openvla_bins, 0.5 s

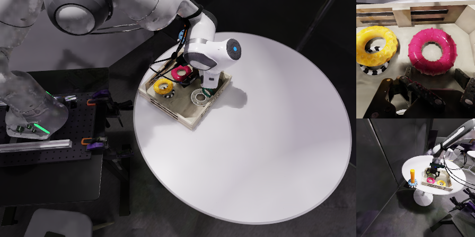R 46 -184 1007, -38 9 92, 66 -67 34, 88. Camera 826, 0 -45 -89

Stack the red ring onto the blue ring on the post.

120 127 128 129 142 157 254
